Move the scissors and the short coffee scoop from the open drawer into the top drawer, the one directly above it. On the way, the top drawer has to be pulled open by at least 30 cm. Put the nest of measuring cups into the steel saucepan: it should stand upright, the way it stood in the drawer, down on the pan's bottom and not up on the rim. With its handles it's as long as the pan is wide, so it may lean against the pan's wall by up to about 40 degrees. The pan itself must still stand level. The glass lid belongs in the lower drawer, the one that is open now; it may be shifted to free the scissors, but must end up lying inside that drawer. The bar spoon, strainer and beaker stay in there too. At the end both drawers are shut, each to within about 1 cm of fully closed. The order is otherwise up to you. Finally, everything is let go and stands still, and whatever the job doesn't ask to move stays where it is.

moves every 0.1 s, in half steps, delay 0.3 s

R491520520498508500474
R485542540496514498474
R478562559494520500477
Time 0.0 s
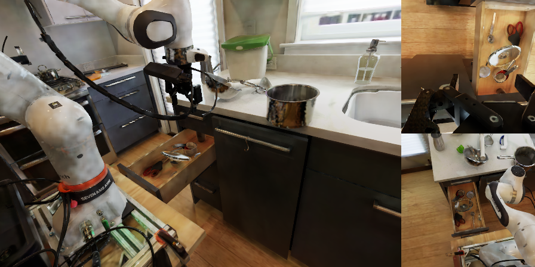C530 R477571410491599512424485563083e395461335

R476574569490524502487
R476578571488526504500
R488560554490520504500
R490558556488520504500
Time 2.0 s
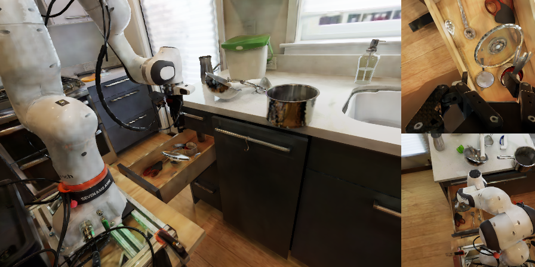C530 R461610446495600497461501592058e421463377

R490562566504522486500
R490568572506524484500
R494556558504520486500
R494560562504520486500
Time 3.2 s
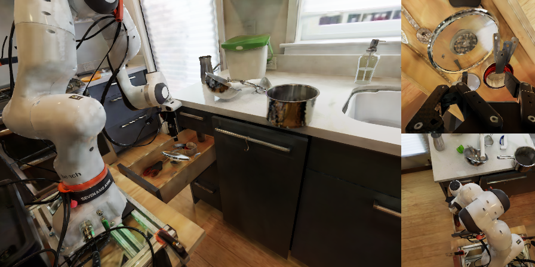C530 R452634469512599500490501599058e422478404

R503536542502510492500
R507530536502508494500
R507524532502508494500
R507522530502508496500
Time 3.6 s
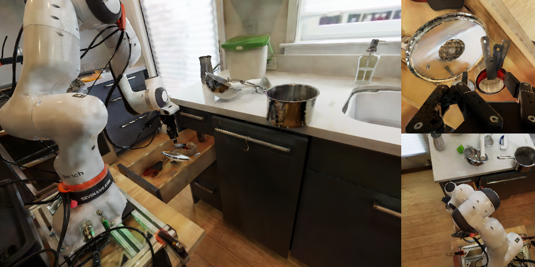C530 R450640475515599500496501600058e419483411

R505520528502508496500
R503520526502508496500
R503520526502508496500
R503518522500506496500
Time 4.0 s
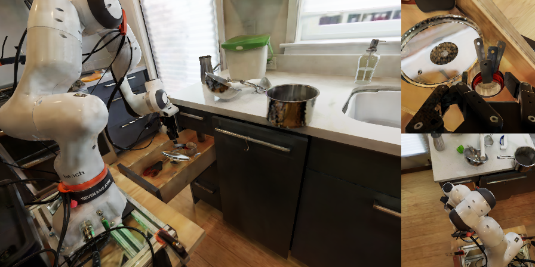C530 R449643478517599499500501600058e418487415

R503512520
R506508516
R508506512
R508504508
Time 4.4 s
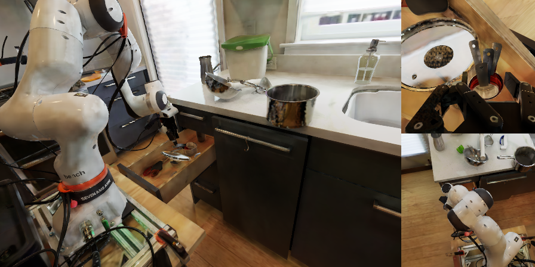C530 R449645480518598499501501600058e417488416

R506502508
R504502506
R502502504
hold
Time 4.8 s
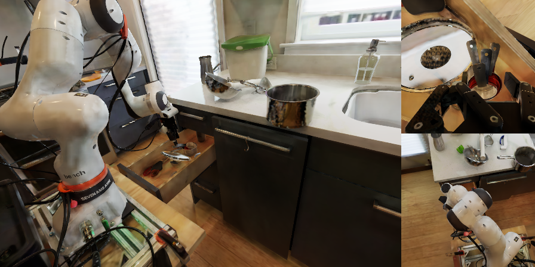C530 R450645481518598500502500600058e417489417

hold
hold
hold
hold
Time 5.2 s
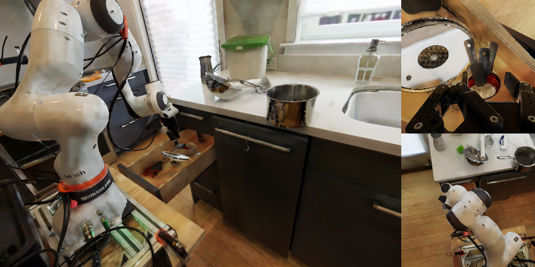C530 R450646481519598499503500600058e416490418

R504516496506496494500
R506534494510492486500
R508550496510492484500
R504556492510492488500
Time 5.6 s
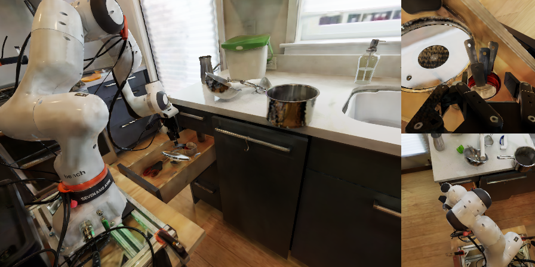C530 R450646481519598499503501600058e415491419

R502554494508492492500
R506534498506494496500
R510524502506496498500
R510518508506496498500
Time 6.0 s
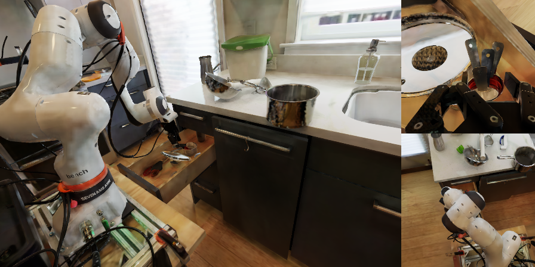C530 R451654480526597503500497600058e411496422

R508516510506496500500
R506518510
R506522508
R506522508
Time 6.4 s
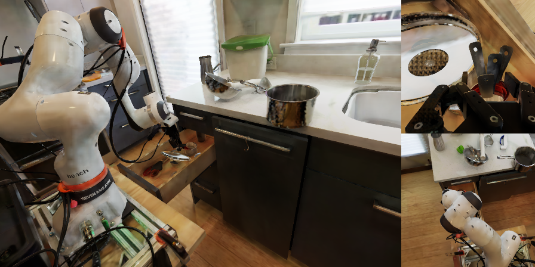C530 R452656480527596503499497600058e410499424

R506520508
R506516506
R506514504
R504514502
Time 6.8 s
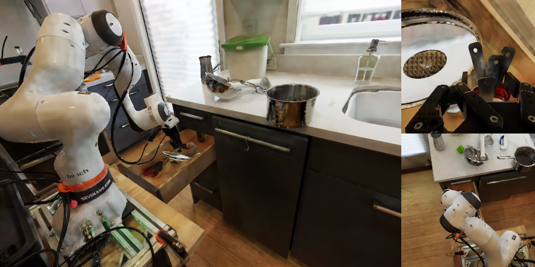C530 R452658480527596504499497600058e410501425

R502512502
R502508504
R500504506
R500502504
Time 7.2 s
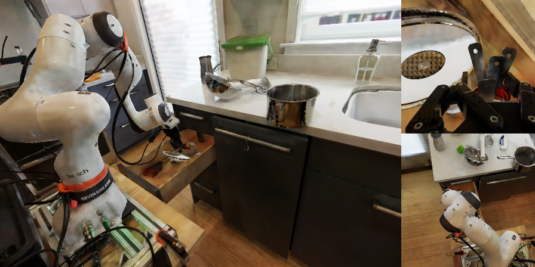C530 R453659480527596503499497600058e410502426

hold
hold
R496500500
R496500500
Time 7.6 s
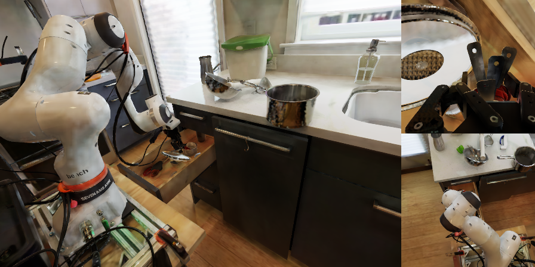C530 R454660481526596505498495600058e411502426

hold
hold
hold
hold
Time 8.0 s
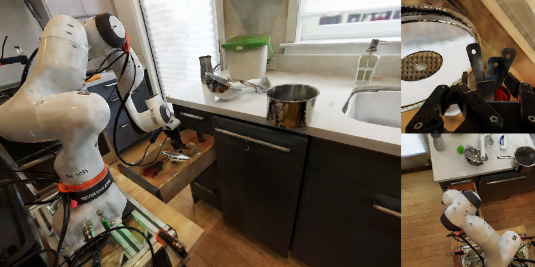C530 R453660481526596506498495600058e412502426

R500498498500500500460
R500498498500500500460
R500498498500500500460
R500498498498500498460
R500498498498500498460
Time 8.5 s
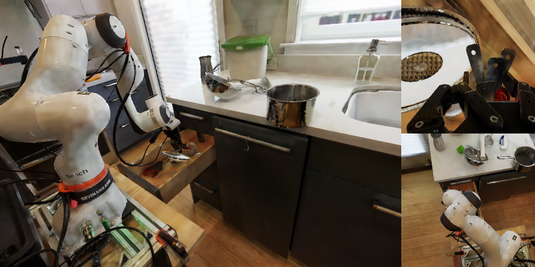C530 R453660481526596506498494600047e412502426

R500498498498500498460
hold
hold
hold
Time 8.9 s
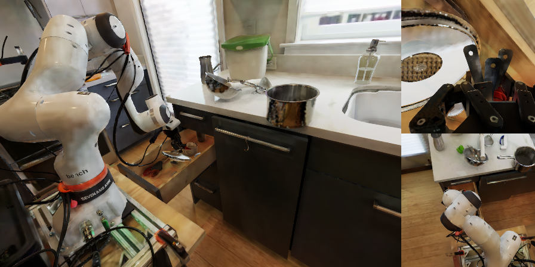C530 R453660481526596506498494600047e411502426

hold
R502468498
R504438498
R502394498
R500354496
R491334472500502504490
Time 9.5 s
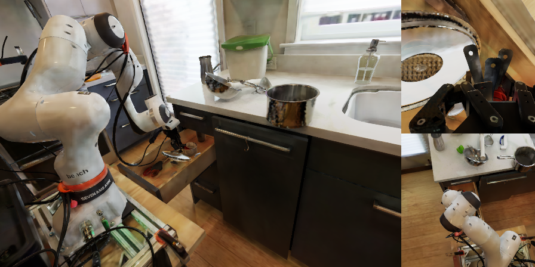C530 R453659481527596505497495600047e410500425

R484326445
R482372441500498506490
R479390411498496510490
R477402391498496512490
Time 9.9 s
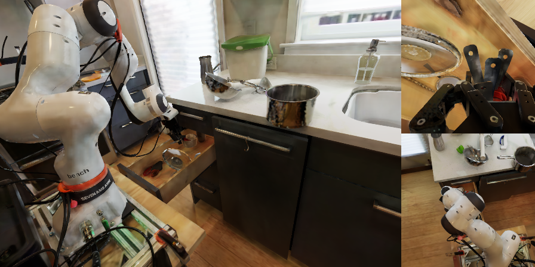C530 R454641482528596505501494600047e409489417

R495388390496496516490
R509366396497496520490
R529346419497496524490
R542334435499498526490
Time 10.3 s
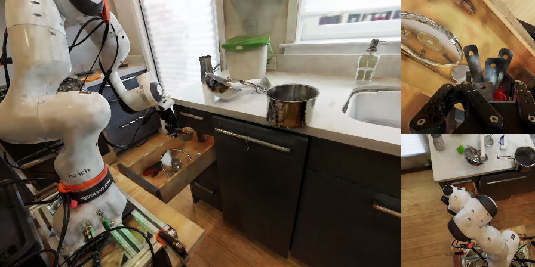C530 R453626469525597503503496600047e411474400

R552334446499498526490
R554342450497498526490
R562354450497498524490
R571362454495498522490
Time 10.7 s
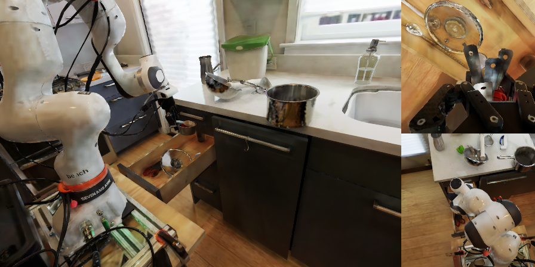C530 R461608460517599500505500600047e415464383

R583372457495500518490
R593380459496500514490
R599388459496502510490
R601392461496504506490
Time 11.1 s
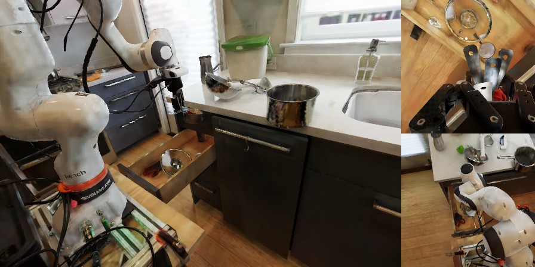C530 R471588452508600495508504600047e418460367

R605392461496504502490
R607392459496504498490
R613392457498502494490
R615392456500502492490
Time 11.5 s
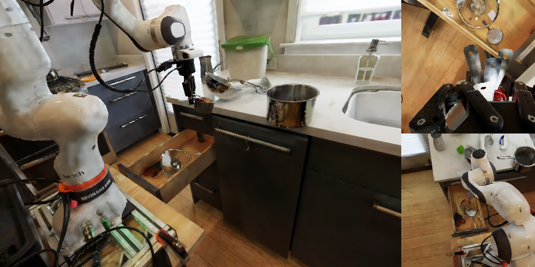C530 R487573444504600492513508599047e419459361

R605406459502500492490
R595420463504498494490
R585430467504498494490
R561450480504496496490
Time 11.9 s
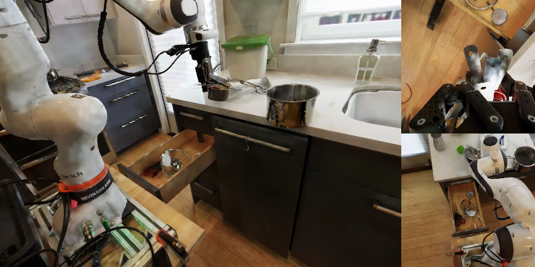C530 R503560436508599490519508598047e419459359

R563454480504494496490
R569458478506494494490
R581456472506494494490
R569462480506494494490
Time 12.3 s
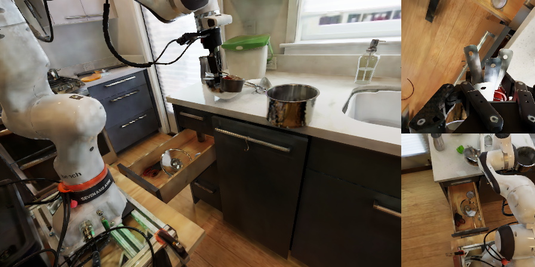C530 R515552431511599493522505597047e420459357

R577468482506494494490
R583472485508494496490
R595474483510494494490
R582480493510494496490
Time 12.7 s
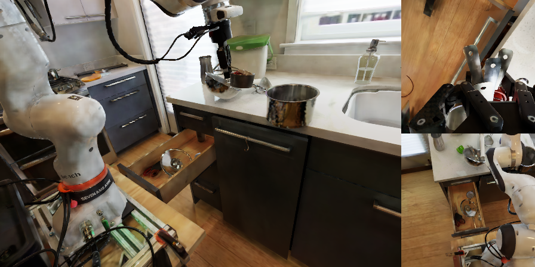C530 R522548425513599494523503597047e421459357

R586484491510494496490
R590486489510494496490
R603488485510494494490
R586488491508494494490
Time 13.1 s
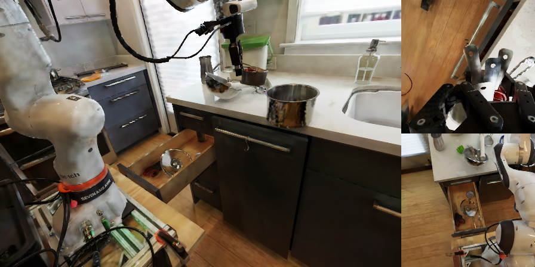C530 R532546420514599497524500597047e423460359

R588492489506494494490
R586492493506494496490
R586492493506494496490
R584492493506494496490
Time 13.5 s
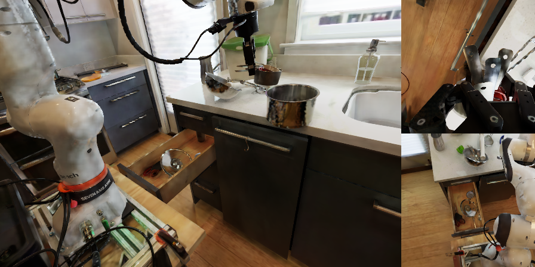C530 R543546415514599500526496597047e426461364

R572492496504494496490
R562492500504494496490
R554492504504494496490
R548490505504492498490
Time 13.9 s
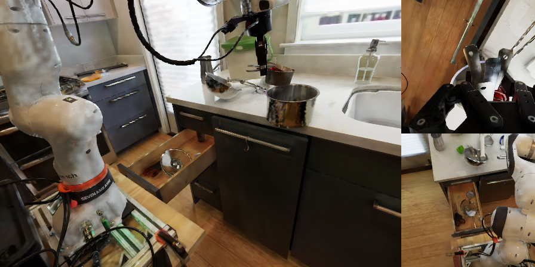C530 R550546412515599501527495596047e429462368

R544490505504492498490
R542490503502492498490
R538490503502492498490
R536490503502494500490
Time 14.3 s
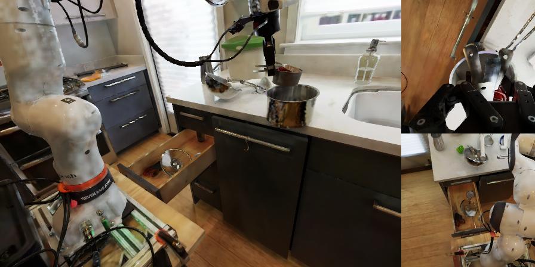C530 R556546410516599502527494596047e432464372

R532490505504494500490
R528488507504492500490
R524488509504492500490
R520488511504492500490
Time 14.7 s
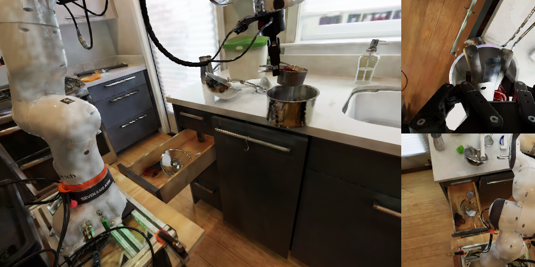C530 R558547409516599501528494596047e434465373

R518488513504492500490
R516490512504492500490
R516490510504492500490
R514492508502494500490
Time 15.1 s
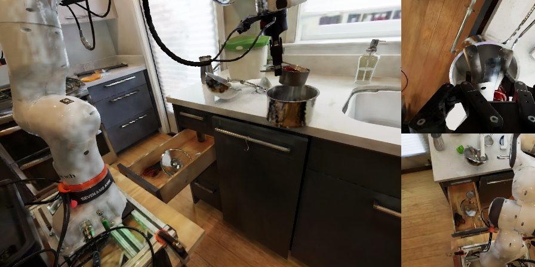C530 R559546409516599501528494596047e435466374

R510494506
R506498506
R502500504
hold
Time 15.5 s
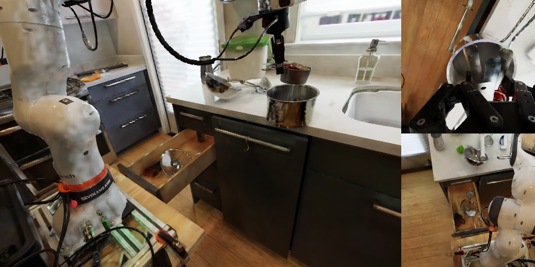C530 R561545410515599503525493597047e436466375

hold
hold
hold
hold
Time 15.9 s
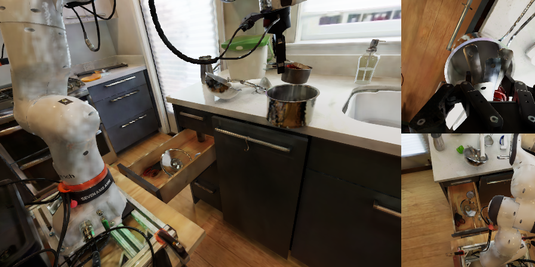C530 R561545410515599503524493597047e437467376

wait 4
R510526504500504506490
R522552507498508514490
R526552507498508512490
R536572503497506518490
R538582503497502524490
R536572501499502524490
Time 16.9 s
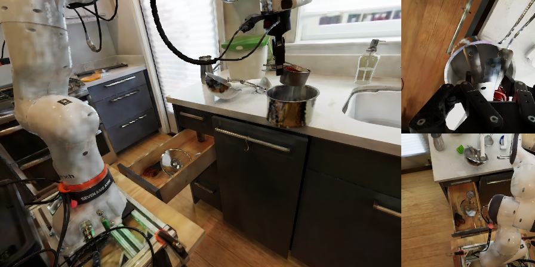C530 R561549411511599504528493596047e439469378

R536568497497500522490
R534562499499500520490
R526544501500498514490
R524540503500498510490
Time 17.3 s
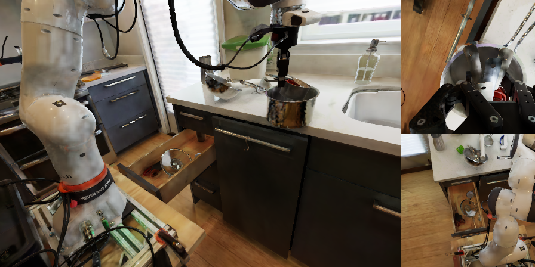C530 R563559411498600505530496595047e448476383

R520534503498500506490
R516530502
R514522502
R512518500498500502490
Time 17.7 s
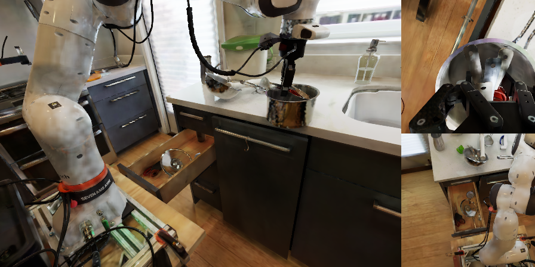C530 R565566411491599506530497595047e454481385

R512518500500500504490
R512518498
R512516498
R512518496
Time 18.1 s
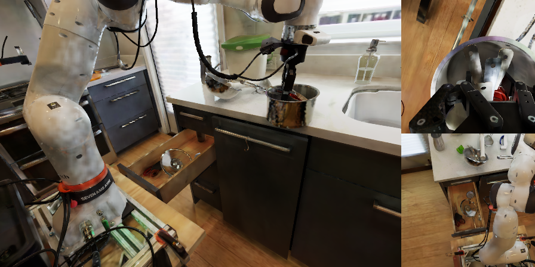C530 R566570411489599506530498595047e457484386

R510520498
R510516500
R510512500
R512508500
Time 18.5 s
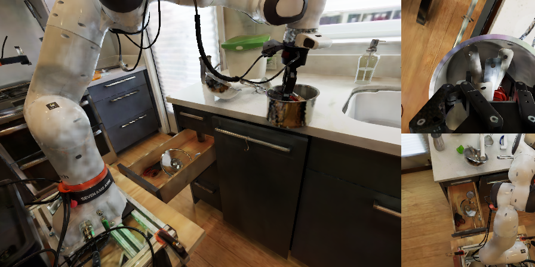C530 R566571411488599506530498595047e458485386

R510508500
R510508498
R510508498
R510506498
R508506498
R506506500
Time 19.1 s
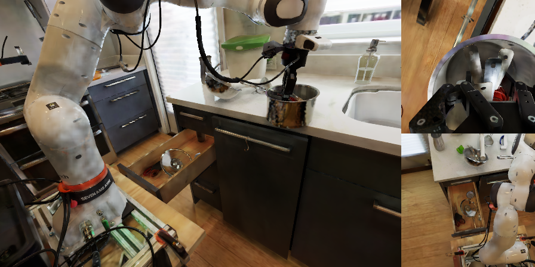C530 R566572411488599506530498595047e458485387

R504504500
hold
hold
hold
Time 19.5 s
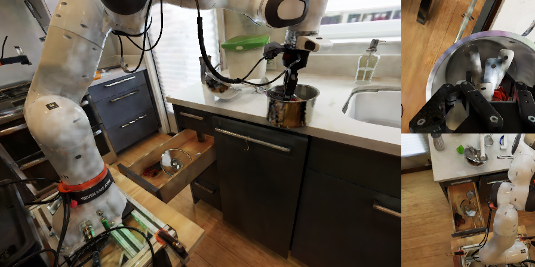C530 R567573411488599505530498595047e459486387

hold
R500500500500500500514
R500500500500500500513
R500500500500500500513
R500500500500500500507
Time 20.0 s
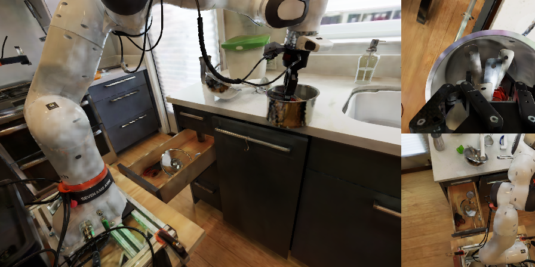C530 R567573411488599505530498595047e459486387

hold
hold
hold
hold
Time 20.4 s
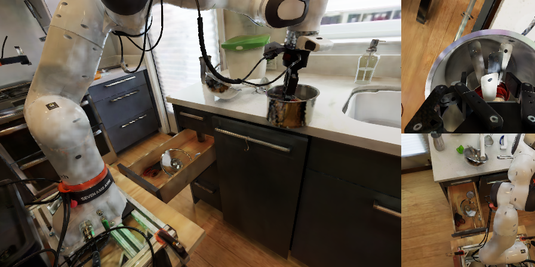C530 R567573411489599505530498595061e459486387

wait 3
R502470498
R506440496
R488398490498494502500
R469366483494490504500
R431360480490484506500
R399364477488480506500
R380410484488480508500
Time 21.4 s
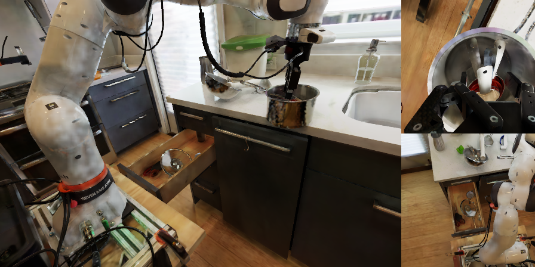C530 R568564411489599505528498596061e458484386

R370454490488480508500
R364492492490482510500
R390510489492488510500
R394520491494488508500
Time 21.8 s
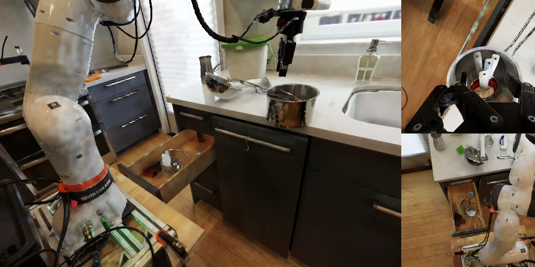C530 R558546410488599499519503598061e451477383

R396522491494490506500
R386524492492488506500
R402518495494492506500
R398520501494492504500
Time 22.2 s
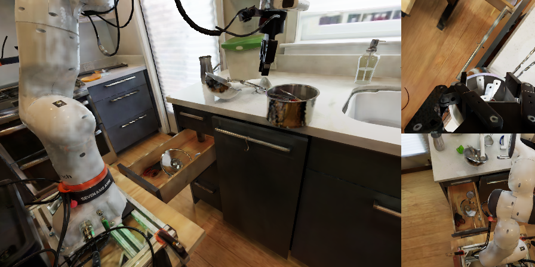C530 R543548411483598494510508599061e441470380

R398524505494492504500
R388530507492490504500
R406526505492492502500
R406528509492490502500
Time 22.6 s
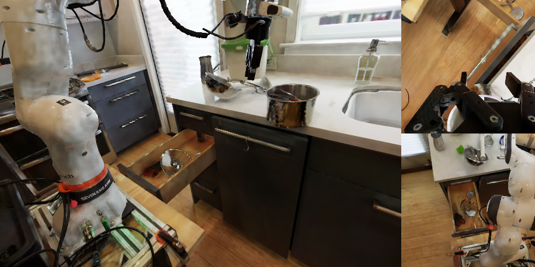C530 R533550412481598490505511599061e436467377

R404532511492490502500
R397538515490488502500
R414532509492490500500
R414536513492490500500
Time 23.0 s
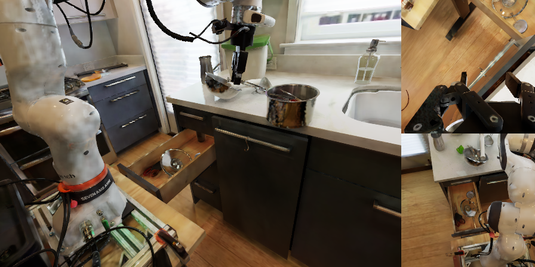C530 R521554415479597486499514599061e431464373

R413538515490488498500
R407544519490486498500
R422536514490488498500
R421538516490488496500
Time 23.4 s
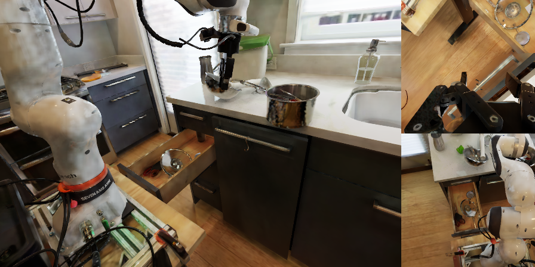C530 R511559419478596481492517598061e428463372

R419540516490488496500
R413544517490484496500
R426536512492488496500
R426536512492486494500
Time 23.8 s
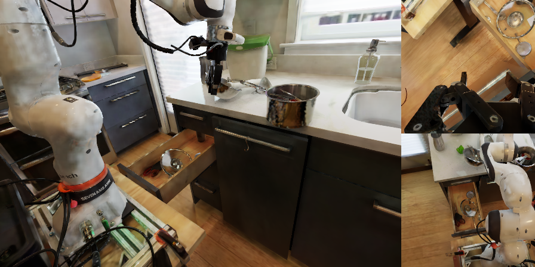C530 R501564424479595476485521597061e425462372

R424538514490486494500
R415542517490484492500
R428534512492486492500
R426536512492486492500
